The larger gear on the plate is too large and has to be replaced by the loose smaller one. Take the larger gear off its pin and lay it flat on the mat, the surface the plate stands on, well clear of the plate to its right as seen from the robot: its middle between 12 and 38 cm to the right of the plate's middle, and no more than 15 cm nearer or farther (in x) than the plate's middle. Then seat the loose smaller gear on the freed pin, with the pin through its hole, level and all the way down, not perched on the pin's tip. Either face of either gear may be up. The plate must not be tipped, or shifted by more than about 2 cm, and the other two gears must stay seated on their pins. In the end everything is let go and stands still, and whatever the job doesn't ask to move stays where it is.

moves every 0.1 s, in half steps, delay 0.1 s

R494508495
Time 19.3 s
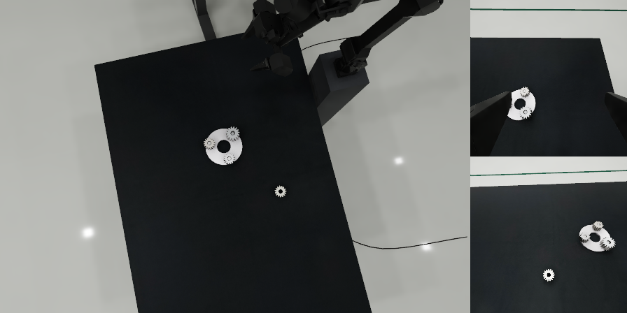C581 R504693350428566479474502596086

R474534481503496495500
R451570463503492488500
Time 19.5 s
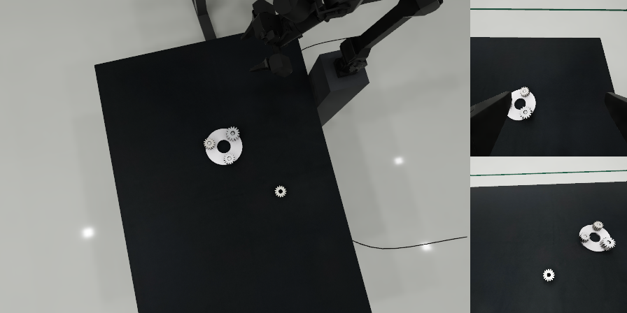C581 R503694349429567479473502596086

R437606447505490485500
R434640435507488481500
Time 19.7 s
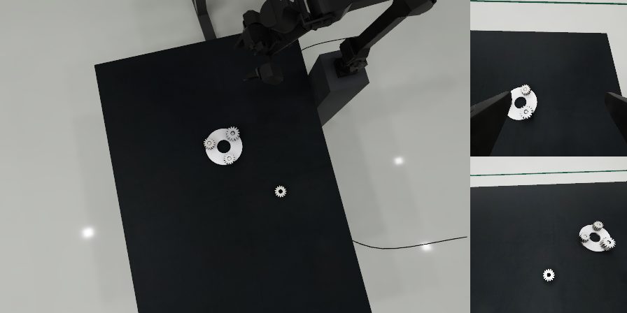C581 R497702346433570478471502596086

R440666426510486480500
R455686427511486478500
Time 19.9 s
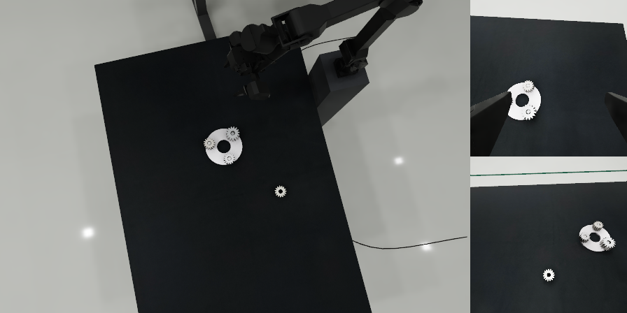C581 R491717339439575477467502594086

R477696429511484478500
R498692439510486480500
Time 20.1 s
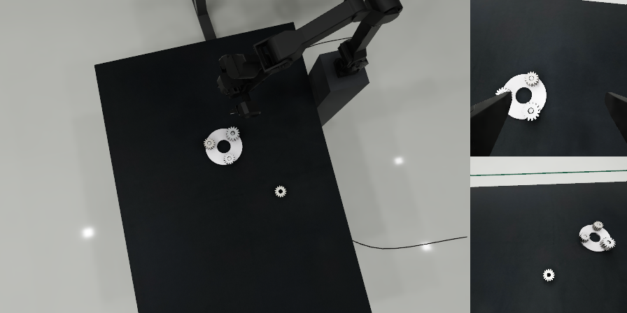C581 R488736331446581477462501592086

R516678450509486482500
R526652464508488484500
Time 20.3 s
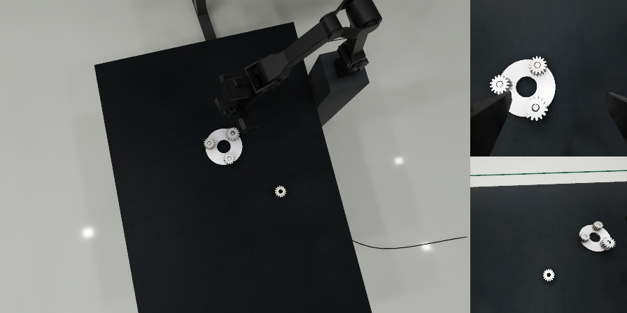C581 R488756326453585477457501590086

R527614476506490487500
R517568488504494493500
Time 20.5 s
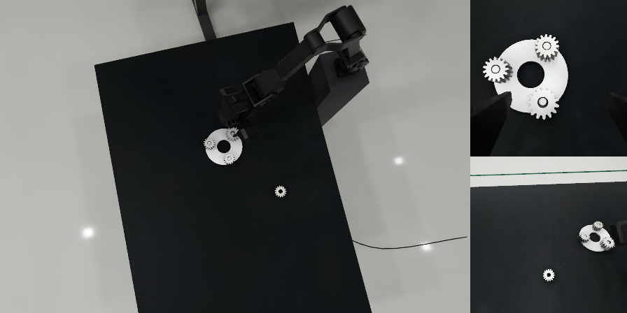C581 R492772323460589478453501588086

R507526495
hold
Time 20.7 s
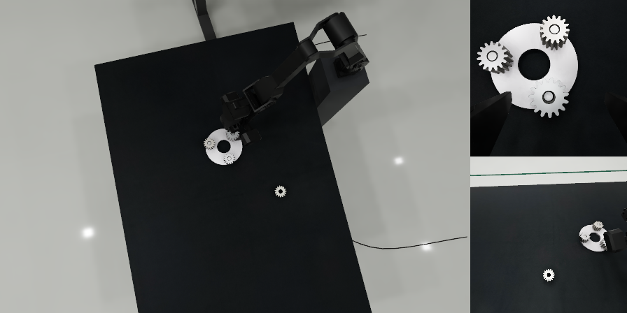C581 R493776322461589478452501588086

hold
hold
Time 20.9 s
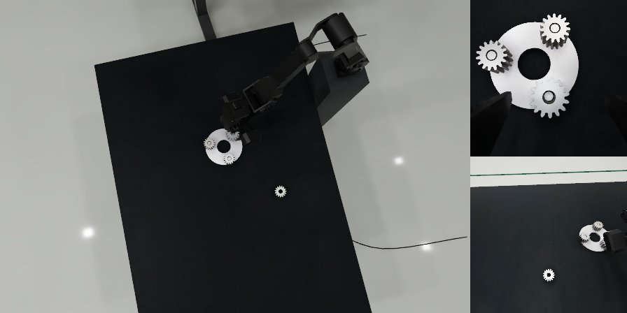C581 R493776322461589478452501588086

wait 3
R502510496
R502520492
R500524491
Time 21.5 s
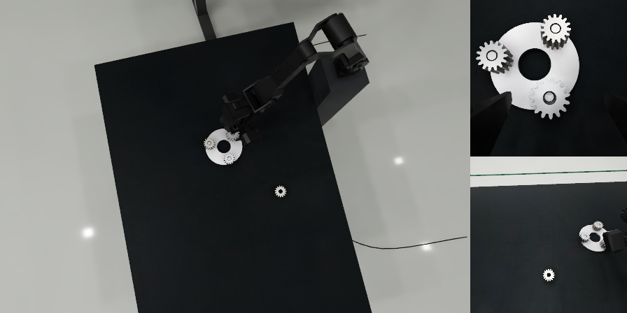C581 R493777322461589477452501588086

R500526491
R498526490
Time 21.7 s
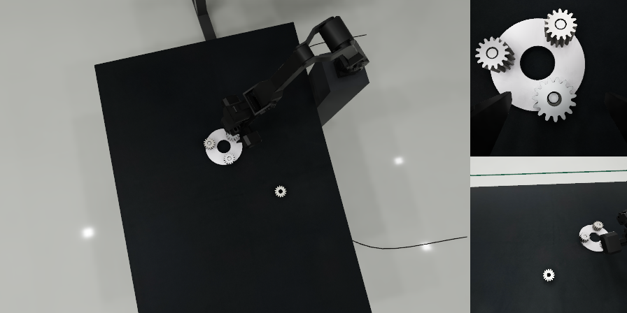C581 R494780320461589477451501587086

R499520493
R498520495499502502491
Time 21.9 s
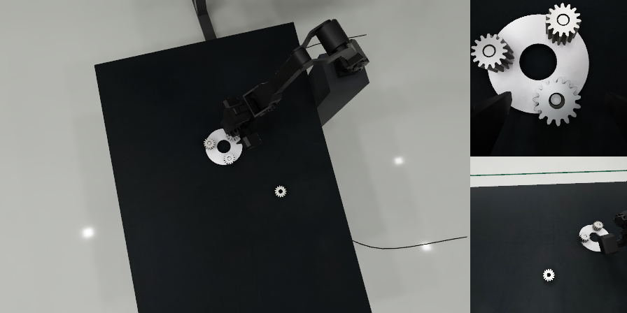C581 R494782320461589477452501587086

R500526496500502500491
R501530498
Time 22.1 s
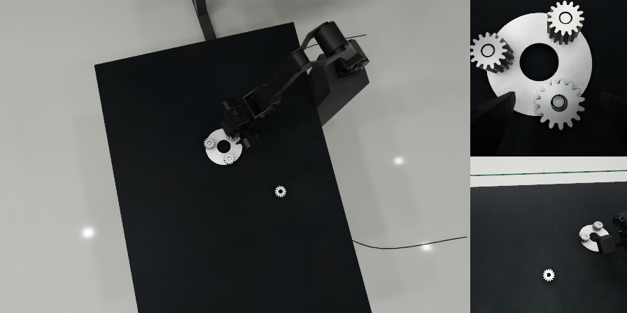C581 R493784319461589477452501588076

R498526499
R498520499500500500489
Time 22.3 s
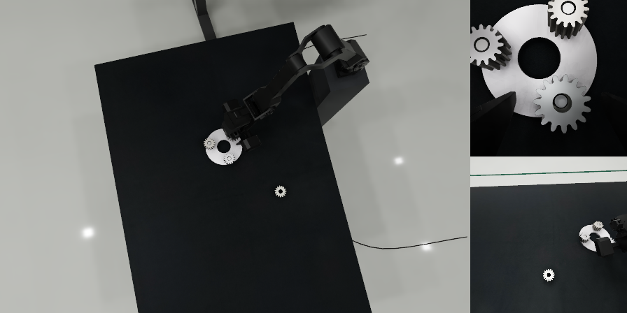C581 R494788319461589478452501588077

R499514497499500502489
R498506499499500502460
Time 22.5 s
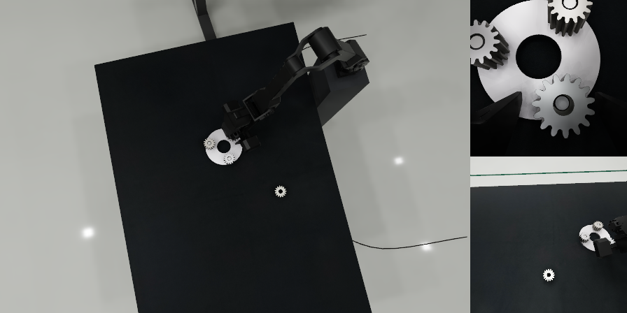C581 R494789319461589478452501588065

R500502500500500500460
R500500500500500500460
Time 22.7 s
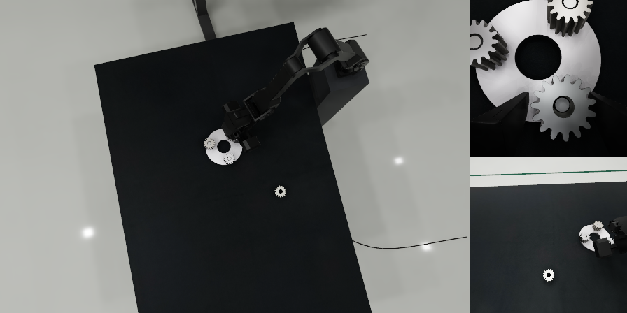C581 R493789319460589478452501588046

R500500500502500501460
R500502500500500500460
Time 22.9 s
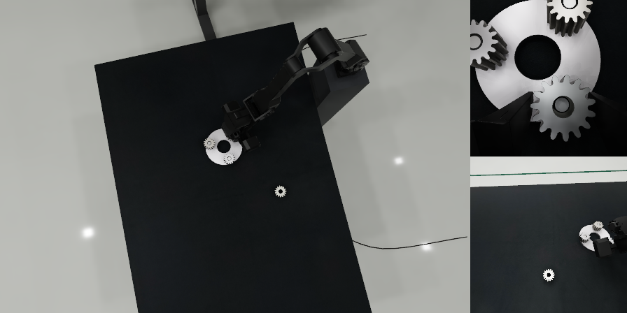C581 R493789319460589478452501588046

R500502500500500500460
R498494499
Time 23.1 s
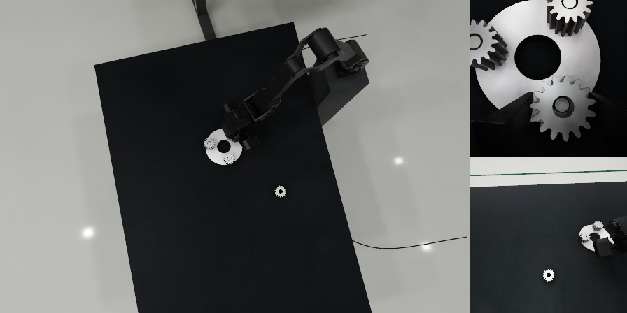C581 R493789319460589478452500588046

R497486496
R497478496
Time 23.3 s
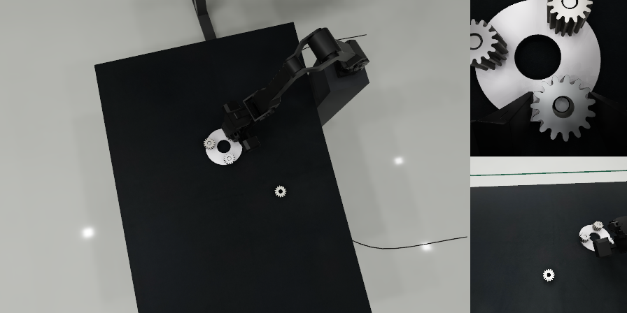C581 R494789319461589478452500588046

R497474496
R496472500
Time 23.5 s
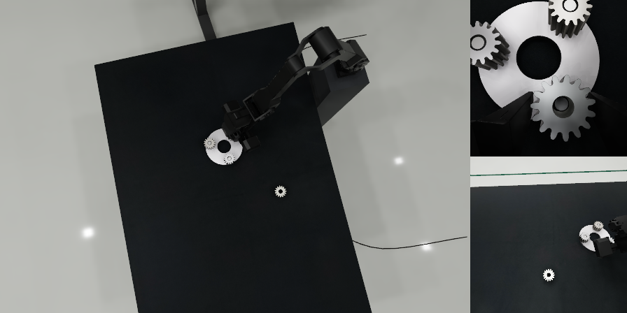C581 R494787319461590478452500588046

R496470498
R496468498
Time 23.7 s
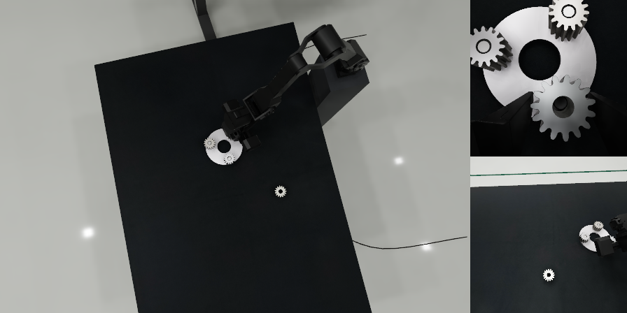C581 R494785319461590478452500588046

R496466498
R496464498
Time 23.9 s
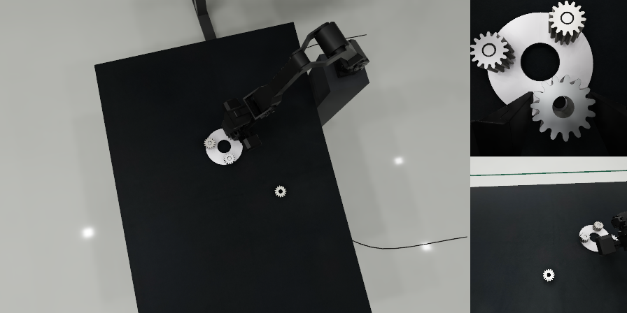C581 R494782319461590478452500588046

R496476498
R496488498
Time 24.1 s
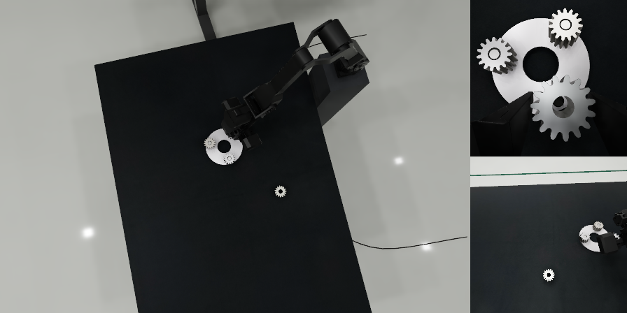C581 R494780319461589478452500588046

R496496498
R495494497
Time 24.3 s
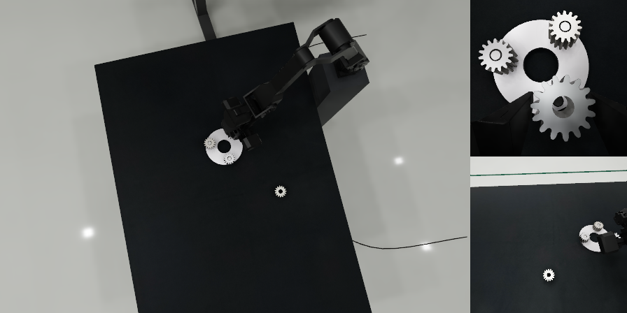C581 R494779319461589478452500588046

R496494498
R498496499
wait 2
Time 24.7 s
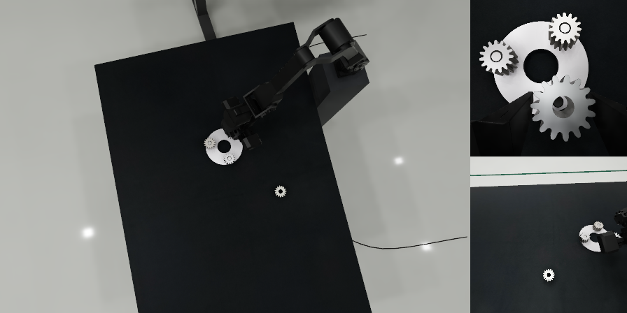C581 R493778319461589478452500588046

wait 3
R480506537500510500490
R448520621500530500490
R431532691500546500490
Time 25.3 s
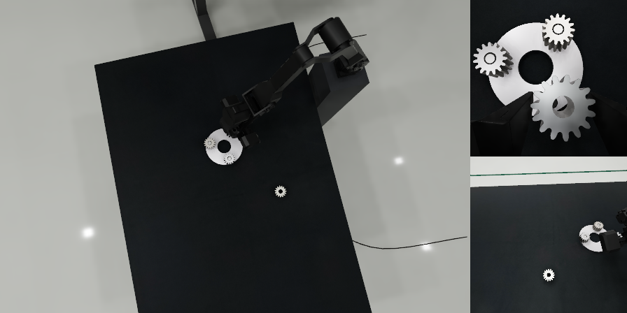C581 R491779324459589480457501590046

R452530672501542498490
R481516584501522498490
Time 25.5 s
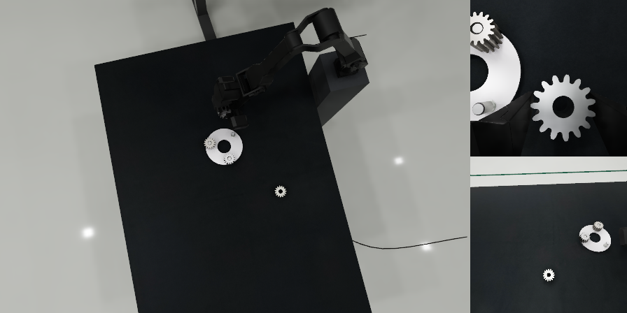C581 R484782343456589487473500596046

R498504513
R500500496
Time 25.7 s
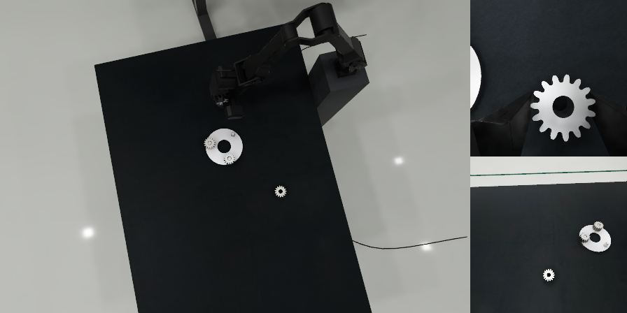C581 R483783349456589490478500598046

hold
hold
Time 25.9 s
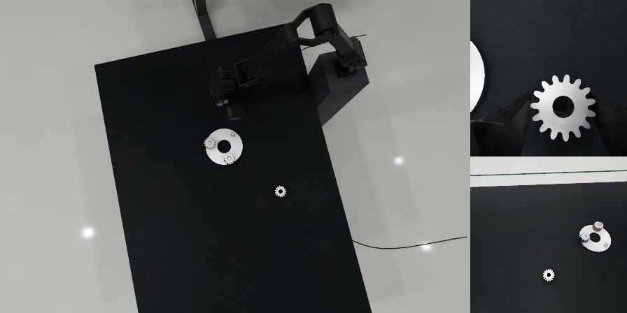C581 R483783349456589490478500597046

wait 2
R500512500
R498522499
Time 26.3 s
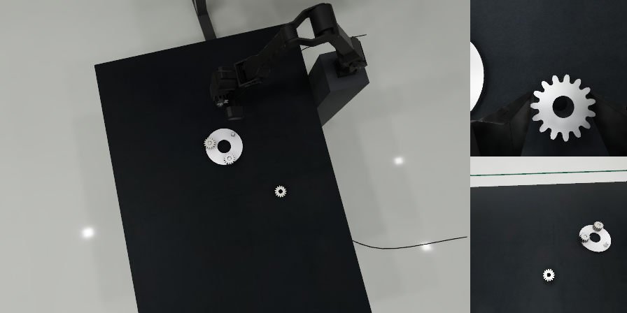C581 R483784349456589490478500597046

R500530500
R501532498
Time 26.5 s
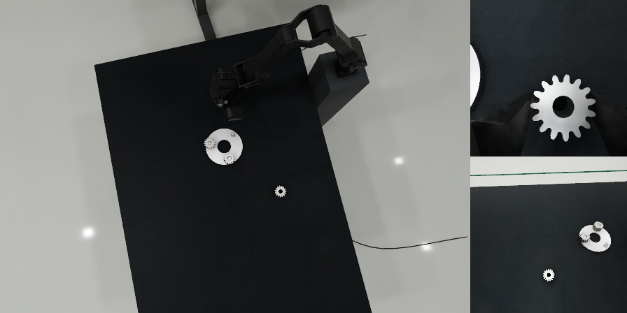C581 R483786349456589490478500597046

R500522500
R500514500
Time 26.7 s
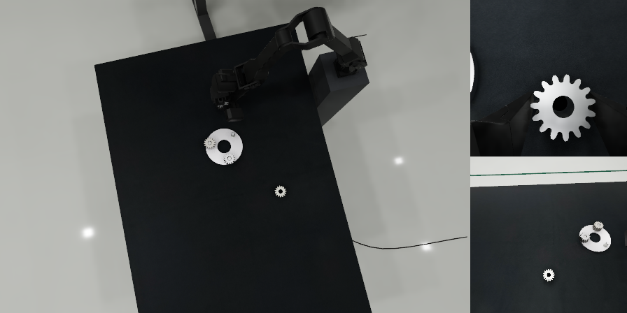C581 R483789349456589490477500597046

R500510500
R499510502
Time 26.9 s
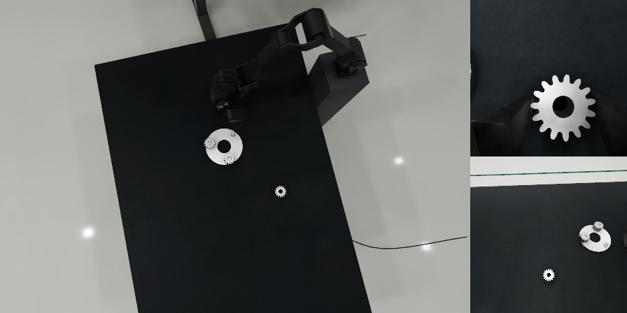C581 R483790349456589490477500597046

R500508500
R500506500500500500523
